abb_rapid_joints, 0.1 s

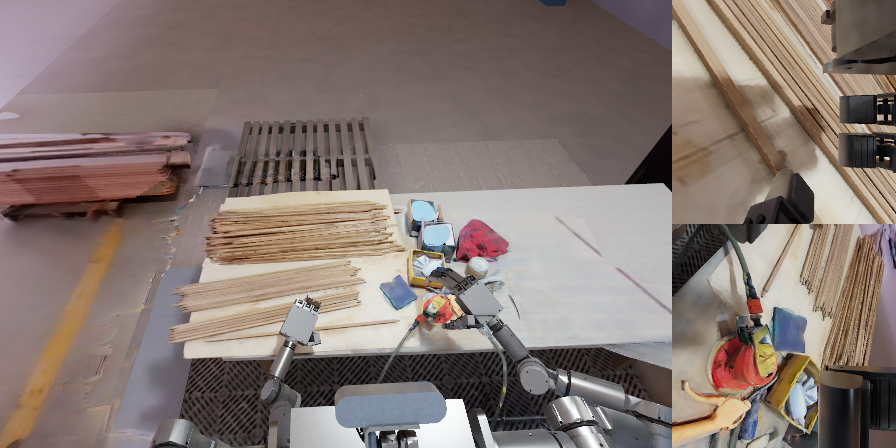R joints -100 31 -139 134 73 41 131, 449 -285 225, 28 45 -85, -95 0 -31, 124, tips -61 -28 152, -102 -168 146, -78 -189 142, -5 -90 64. L joints -73 -124 -108 86 -98 -51 -22, 503 165 48, 24 3 -97, 97 2 24, 33, tips -58 87 125, -60 124 119, -38 151 127, -11 105 32. Camera -105 78 1239, 67 -3 -74, -5 -100 -1
T_ROB_R: MoveAbsJ [-99.8,30.7,-138.5,134.0,73.0,40.8,131.3], vmax, fine, tool0;
T_ROB_R: g_MoveTo 123.6;
T_ROB_R: Set_thumb [-60.5,-28.3,151.9];
T_ROB_R: Set_index [-102.1,-168.4,146.1];
T_ROB_R: Set_middle [-77.7,-188.9,142.5];
T_ROB_R: Set_ring [-5.5,-89.9,64.1];
T_ROB_L: MoveAbsJ [-73.3,-124.2,-108.0,86.2,-98.5,-50.6,-21.8], vmax, fine, tool0;
T_ROB_L: g_MoveTo 33.4;
T_ROB_L: Set_thumb [-57.6,87.0,124.8];
T_ROB_L: Set_index [-60.1,124.4,119.4];
T_ROB_L: Set_middle [-37.9,151.2,126.5];
T_ROB_L: Set_ring [-11.1,104.9,32.4];

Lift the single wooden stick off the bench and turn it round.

T_ROB_R: MoveAbsJ [-88.0,28.5,-140.9,131.0,71.7,29.7,132.4], vmax, fine, tool0;
T_ROB_R: g_MoveTo 124.0;
T_ROB_R: Set_thumb [-60.4,-28.5,151.8];
T_ROB_R: Set_middle [-78.0,-189.3,142.4];
T_ROB_R: Set_ring [-5.5,-89.8,63.9];
T_ROB_L: MoveAbsJ [-74.0,-123.4,-104.9,84.2,-103.3,-45.7,-19.9], vmax, fine, tool0;
T_ROB_L: g_MoveTo 35.0;
T_ROB_L: Set_ring [-11.2,104.9,32.2];
